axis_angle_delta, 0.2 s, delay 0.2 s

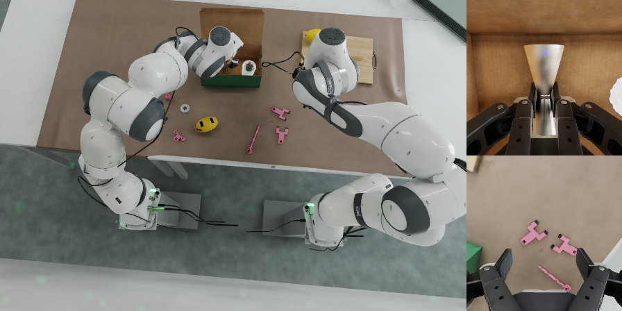R 381 -231 180, -2 1 -100, -89 -45 1, 82. L 572 85 32, 25 2 -97, 5 -100 -1, 20. Camera -141 -8 1182, 26 1 -97, 8 -100 1

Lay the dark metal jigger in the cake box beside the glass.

right position: 0.0 0.0 -0.1; gripper: 8.2
left position: 0.0 0.2 -1.0; rotation: -0.90 0.12 0.41 0.7; gripper: 0.0
